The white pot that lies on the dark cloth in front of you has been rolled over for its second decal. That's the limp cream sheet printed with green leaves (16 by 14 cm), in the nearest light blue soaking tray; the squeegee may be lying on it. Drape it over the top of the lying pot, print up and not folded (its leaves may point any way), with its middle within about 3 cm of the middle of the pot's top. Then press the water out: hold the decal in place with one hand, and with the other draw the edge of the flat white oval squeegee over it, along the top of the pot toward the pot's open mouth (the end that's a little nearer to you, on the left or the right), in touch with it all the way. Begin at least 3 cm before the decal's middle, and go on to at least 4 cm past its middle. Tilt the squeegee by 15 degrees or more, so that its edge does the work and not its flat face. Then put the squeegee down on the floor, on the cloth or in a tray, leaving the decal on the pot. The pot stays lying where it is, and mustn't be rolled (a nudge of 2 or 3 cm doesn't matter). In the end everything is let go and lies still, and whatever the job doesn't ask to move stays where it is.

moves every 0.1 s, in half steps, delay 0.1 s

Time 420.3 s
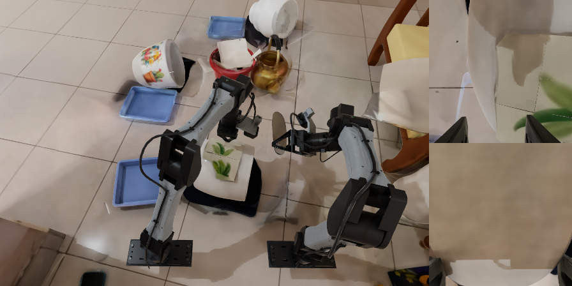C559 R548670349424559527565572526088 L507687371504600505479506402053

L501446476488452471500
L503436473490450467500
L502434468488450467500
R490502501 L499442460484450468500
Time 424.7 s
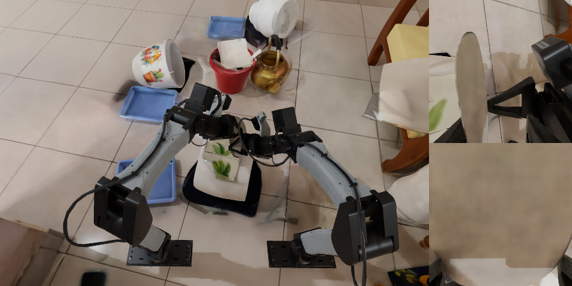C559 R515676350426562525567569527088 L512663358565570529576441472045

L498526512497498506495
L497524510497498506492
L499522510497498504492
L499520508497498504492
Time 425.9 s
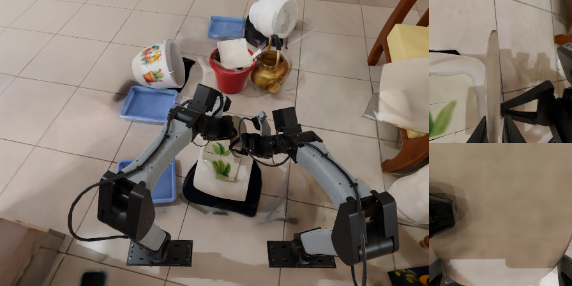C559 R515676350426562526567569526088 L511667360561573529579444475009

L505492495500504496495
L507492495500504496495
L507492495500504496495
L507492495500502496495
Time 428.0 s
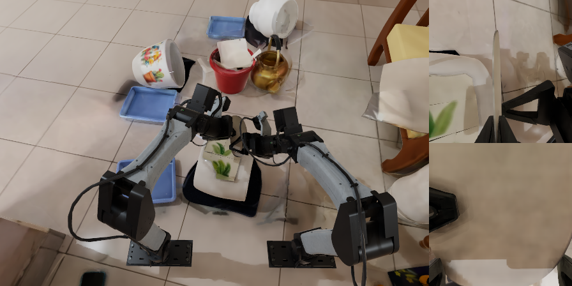C559 R515676350426562526567570526090 L512667360563573528578443474004

R500500500498500500507 L498496502
R502496502 L483498512504496503500
R502496500 L483500512504496503500
R502496500 L485498510504498503500
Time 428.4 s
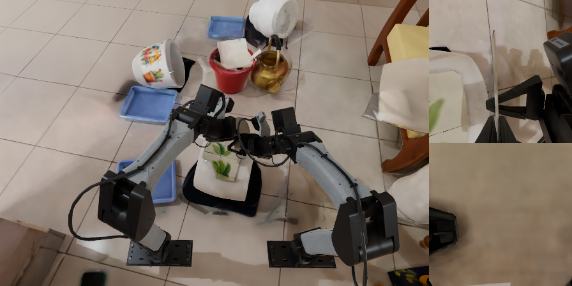C559 R515676350427563526568568527098 L514667358565572526576441474004

R522480495 L487500510504498503500
R539464489 L487498510
R553436505507500505495 L491500507
R558412525517500506495 L493500505
R559410533521500505492 L493500505
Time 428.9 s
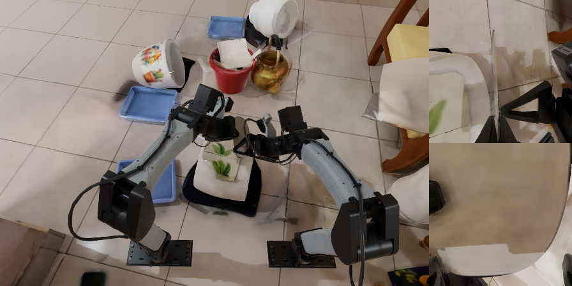C559 R521674347427565521568571520095 L513667359564572526576441474004

R555412534521498505492 L496500502
R554420532517496506492
R555424534515496506492
R533444526482522516492 L500498498528532513500
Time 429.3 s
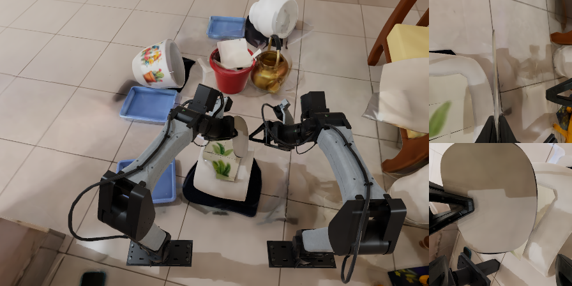C559 R532661352426562524567572520082 L512667359563572528577442473004

R514464518449548527492 L500498498558564525500
R503478508414570537492 L502496500581590534500
R505484505395584543492 L502496500593602539500
R505484507387592544492 L502496500600610542500
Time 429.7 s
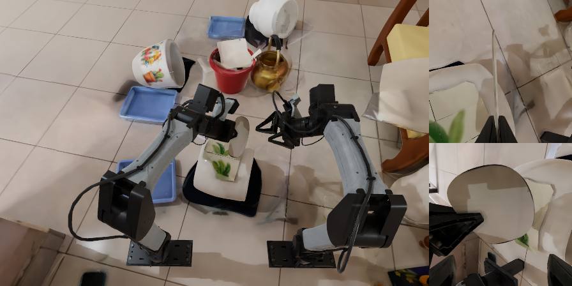C559 R533658353424561525557580480070 L512667359563573527567467433004

R505486507383596545495 L502496500602612544500
R505486505381598545500 L502496500602614544500
R505486505379598545500 L504496500602616544500
R482502514413572533500 L504496500574584531500
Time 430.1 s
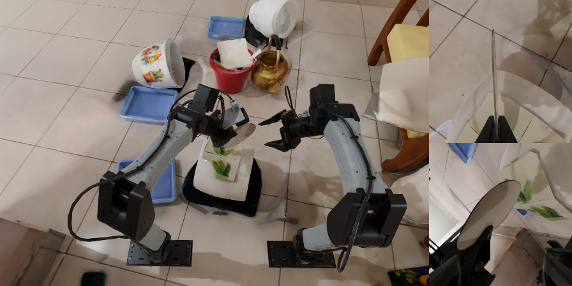C559 R533658353424561525519557420065 L512667360563572528521519404004

R459520523448544521500 L504496500547552518500
R458528517471524512500 L504496500523526507500
R455546508474516505500 L506496497510514503500
R454552516482512500500 L506496497504508500500
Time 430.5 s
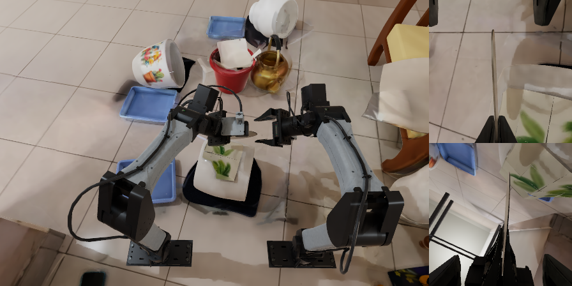C559 R527660357423558527500543410065 L511667360563572528498537407004

R467542510486510500495 L504496500
R488532503486510498495 L506496499
R502518502492508497492 L506496499
R502510502496506497492 L504498498
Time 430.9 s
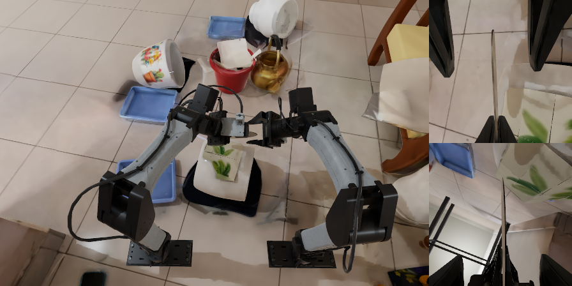C559 R522664358423558526498539408059 L512667360563572528496539408004

R502510502498504496492 L504500498
R502510502498504498492 L504500498
R500508502498502498492
R500506500498502498492
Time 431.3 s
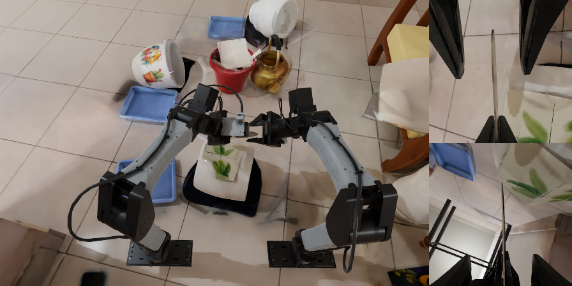C559 R522665358424559527497538408047 L512666360564572527496539408004

R500502500500500498492
R500502500500500500492
R500500500500500500492
R500500500500500500492
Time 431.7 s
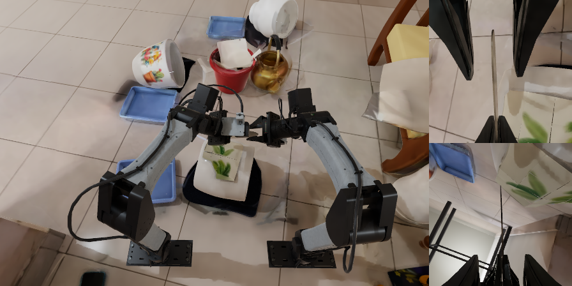C559 R522665358425560527497538408035 L512666359564571527496539408004

R500500500500500500492
R500500500500500500492
R500500500500500500492
R500500500500500500492
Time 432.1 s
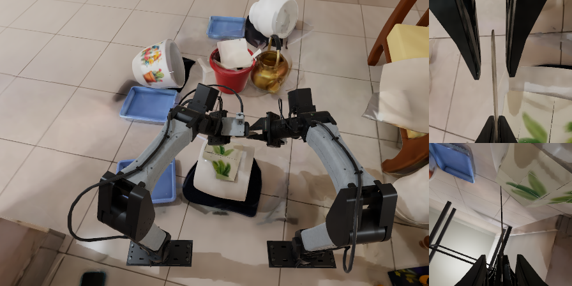C559 R522666358425560527497538407021 L512666359564572527496539408004

R500500500500500500492
R500500500500500500492
R500500500500500500494
R500500500500500500495
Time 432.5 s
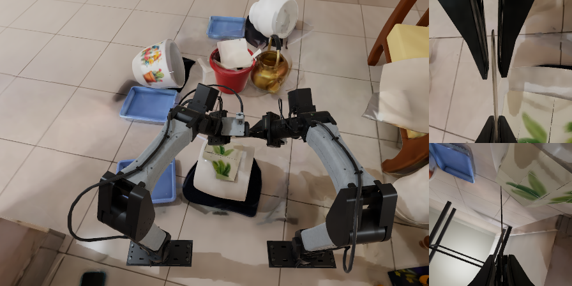C559 R522666358425560527497538407010 L512666359564572527496538408004

R500500500500500500495
R500500500500500500495
L500504500
hold
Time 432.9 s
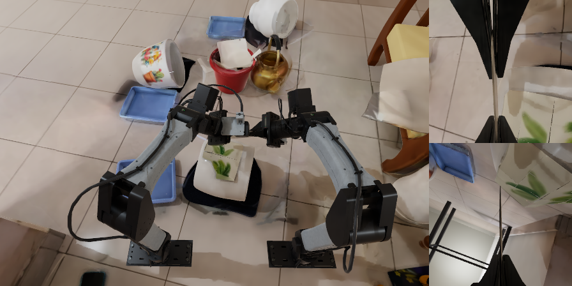C559 R522666358425560527497538408004 L512666360564572527497538408004

hold
R500500500500500500506 L500504500500500500521
L500504500500500500521
L500504500500500502511
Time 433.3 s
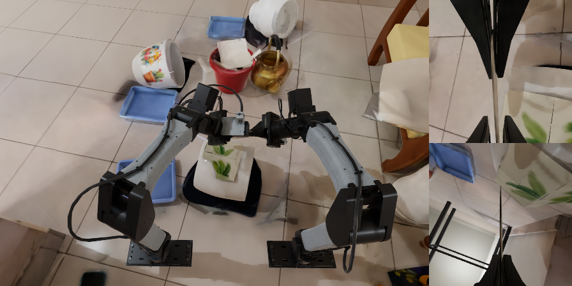C559 R522666358425560527497538408004 L512666360564572527497538408018

hold
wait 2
L485488494
L472472489
R500502496514490498500 L456456485498498500495
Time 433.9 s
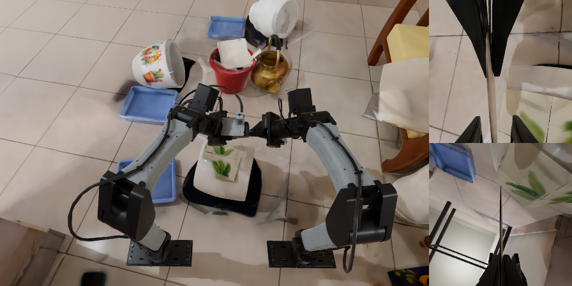C559 R522666358425560527497538407004 L511668358563574525496534406024

R499504494526480495500 L446438487500494498495
R499504490537472493500 L455448492498492498492
R499498488545466492500 L469466496496492499492
R498494486548464494500 L480488500492490499495
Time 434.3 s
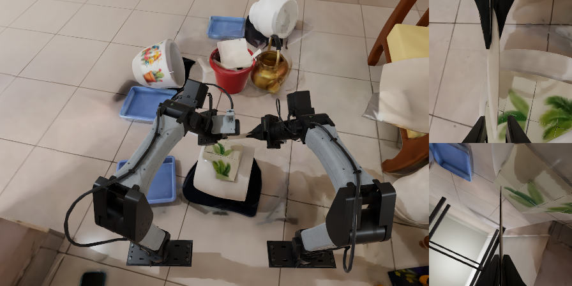C559 R522668358425560527505546411004 L503664357560576523499530405015

R498488486552462494500 L480502502486488502500
R496484484554462493500 L478514505480482504500
R496482484556460495500 L475524509474478505500
R498480484556460495500 L471530510471474508500
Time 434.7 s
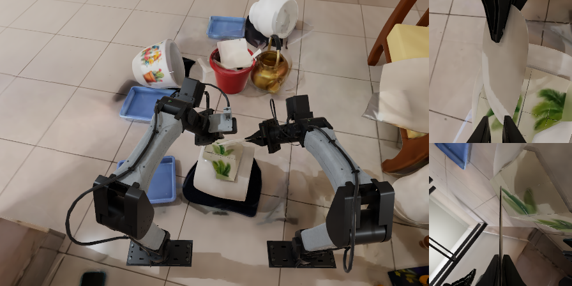C559 R522671356422558524524564427004 L500666356557580518504520402012

R498482484556460495500 L467530514469472508500
R500482486556462495500 L466534514467470510500
R502482488556462495500 L462538515465468512500
R502484488556462495500 L461542513461466513500
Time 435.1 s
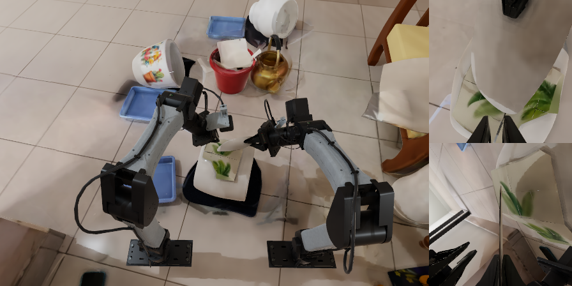C559 R521672354420556522538575445004 L496671356552585510513504401012

R502486488556462495500 L460542515462466515500
R501490488552466496500 L460540515464466515500
R499492490544472499500 L464536515467470512500
R499490492536478500500 L469528512475474511500
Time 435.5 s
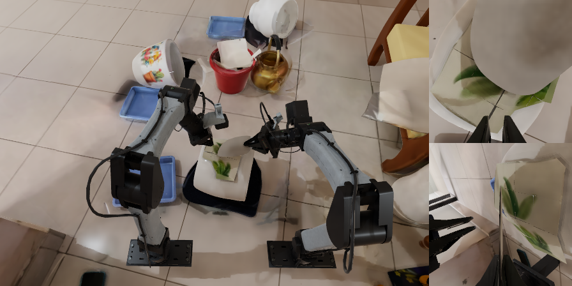C559 R521674353419555520549583472004 L490680358545589496529481406012

R499490494526484501500 L479524509483480508500
R500490496519490504500 L485520506489484507500
R498490498515492504500 L488518503491488505500
R498490496511494505500 L488520501491488505500
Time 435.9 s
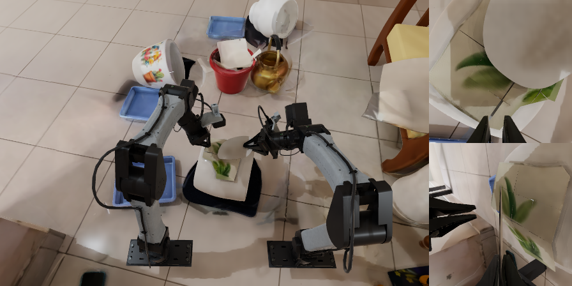C559 R521675353418554520551584481004 L489683359543590493535476410012

R498490498509496505500 L488522499491490505500
R498494496506496503500 L488524499491490505500
R498494496506496503500 L488526498491490505500
R498492498506496503500 L488524498491492505500
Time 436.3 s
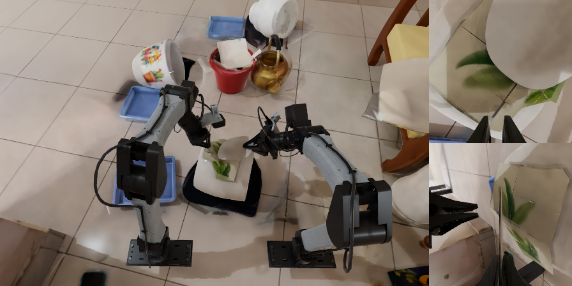C559 R520676353418553520551584483004 L489685359543590491538474411012

R500490498506498503500 L487520496493492505500
R500490498504498503500 L487518496493494505500
R500490498504498503500 L487516494493494505500
R500488498504498503500 L487516494495494505500
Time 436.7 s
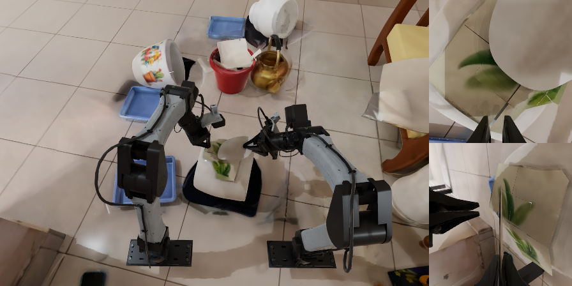C559 R520676353418553521551585484004 L489685359542590491539473412012

R500488498504498503500 L489514493495494505500
R498490498504498503500 L491514493495496505500
R498490498 L494508497
R500492498 L496506497
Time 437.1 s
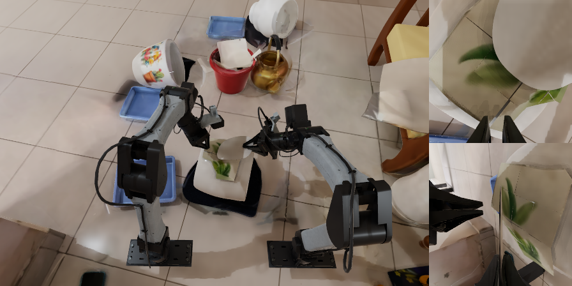C559 R520675353417552520550585485004 L488687359541591490541472413012

R500494498 L498504496
hold
hold
hold
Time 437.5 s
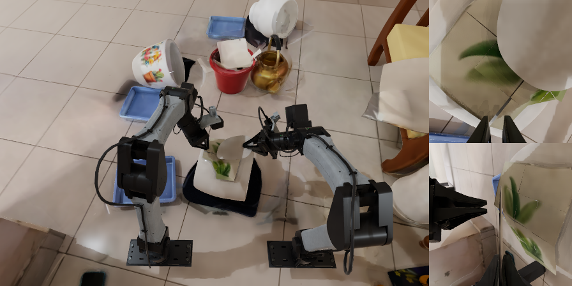C559 R520674352417551521549586486004 L487687359541591490541472413012

hold
R488510503 L506516501500500500495
R478518505 L510530501500500500495
R476524503 L512536501500500500495
R482524498492502497500 L510524499498500500495
R488528501490504497500 L508516499
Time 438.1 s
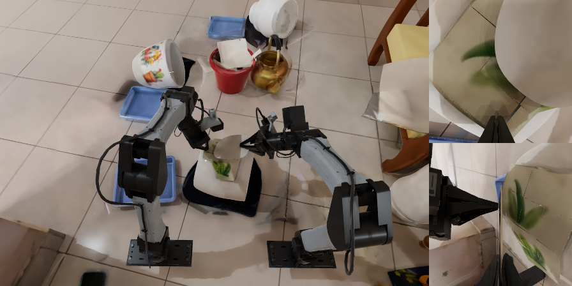C559 R517675353416549521548587490004 L487692359540591490543471414000

R489530505492504497500 L508514501
R490530503492504497500 L508512499
R492534503489504495500 L508514499
R494538503489504495500 L508514499
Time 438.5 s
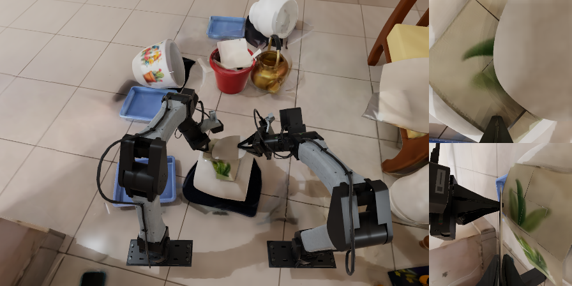C559 R516676353415549522548587490004 L487694359541591490543471414000

R497534504489504495500 L508512499
R497536504489504495500 L508512499
R495536505491502495500 L508514499
R495536505491502495500 L508512499
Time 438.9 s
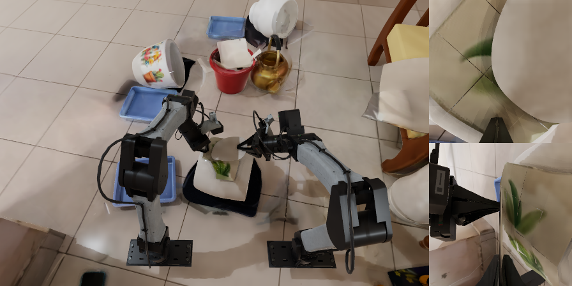C559 R515679353416549522548587490004 L487696359541591490543472414000

R496532502489502495500 L508510499
R498526502491504495500 L508510497
R498522502491504495500 L508510497
R498522502491504495500 L508510497
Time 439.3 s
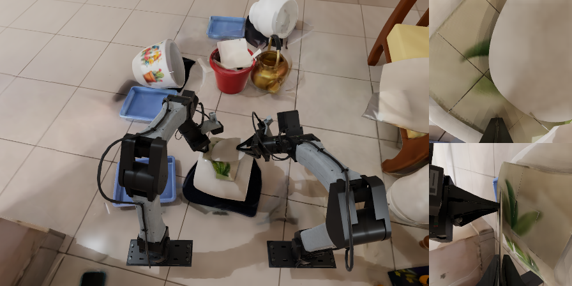C559 R515680353416549522548587489004 L487696359541591490543472414000

R499520504492502497500 L508510497
R499518504494502497500 L508510497
R500514504 L508510497
R500512502 L508510497
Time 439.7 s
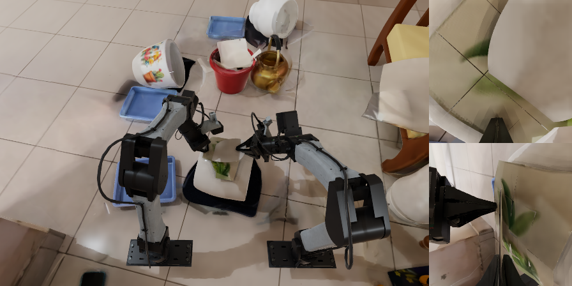C559 R515681353416550521548587488004 L487696359541591491543472414000

R502510502 L508510497
R500508502 L507510495
R500508502 L508510497
R500506502 L507510495
R502506502 L507508495
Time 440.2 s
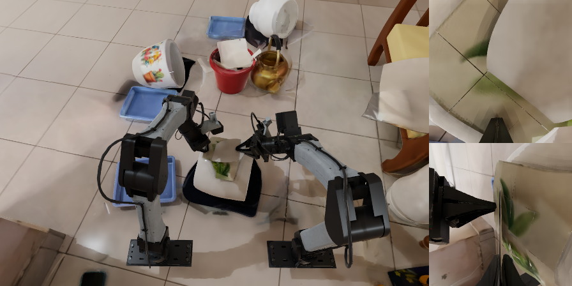C559 R514681354416550521548587487004 L487696360541591491543472414000

R502506502 L507508495
R502504500 L507508495
R502504500 L507508495
R502504502 L507508495
R502504502 L508508497
R502504502 L507508495
R502504502 L507508495
R502504502 L507508495
R502504502 L507508495
R502504502 L507508495
R516502498 L509508495
R530500494 L507508495
R539498491 L507508495
R547496488 L507510495
R553496487 L504510498
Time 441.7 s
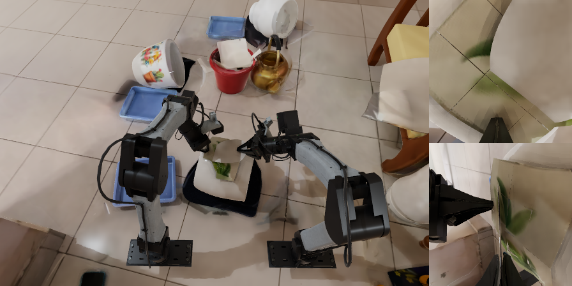C559 R516682353416550519549586486005 L488696359542590490543471414000

R555496489 L502512498
R557498491506504497500 L500512498
R558500493508504497500 L500512498501502506500
R560502495509504495500 L500512498501502506500
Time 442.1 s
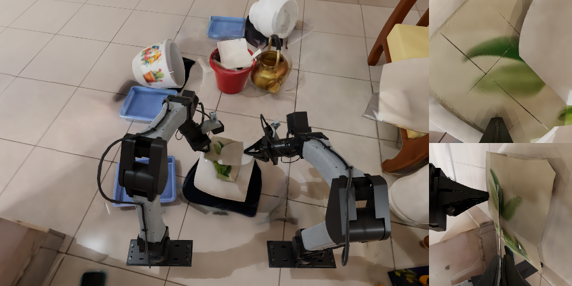C559 R522681350414549517546587485005 L489696359543590490542470414000

R560502497511504493500 L500512496
R560502499511504493500 L500512496
R561504501513504490500 L498512496
R559506503513504490500 L498512496
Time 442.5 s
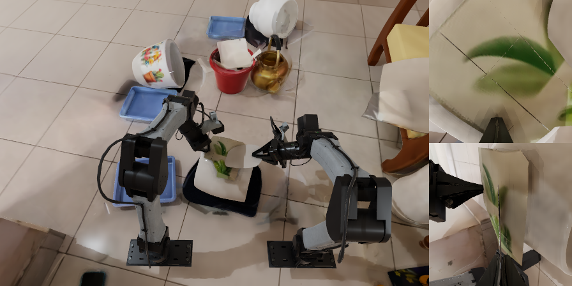C559 R529681347414548516545588483005 L489696359543590491542471414000

R557506505513504490500 L498512496
R559506505513502490500 L498512496
R559506505513502490500 L498512496
R559490505515502490500 L498512496499502506500
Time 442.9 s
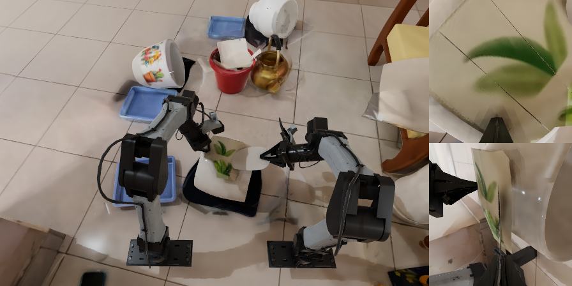C559 R536682345414548517545588482005 L489696359543590491542471414000

R555474505517502490500 L498512496499502504500
R549452508519500490500 L498512496
R542434511521500493500 L498512496
R527440519524500499500 L500512496
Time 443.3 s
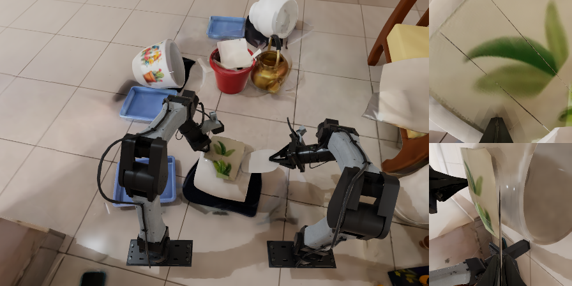C559 R543680343417554514550584478004 L488696360543590491543471414000

R513448525527500505500 L499510494
R505454522524502511500 L499510494
R501456522522504513500 L501510496
R501454522522504515500 L501512494
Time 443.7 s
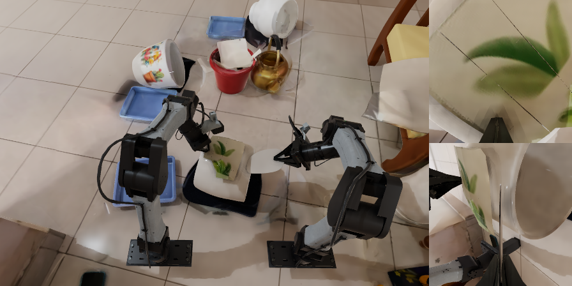C559 R545679342420558513555581480004 L488696360542590491543472414000

R499454522522504515500 L501510494
R497454521520504516500 L499512494
R492460513516504516500 L501510494
R491468509512502513500 L501510494
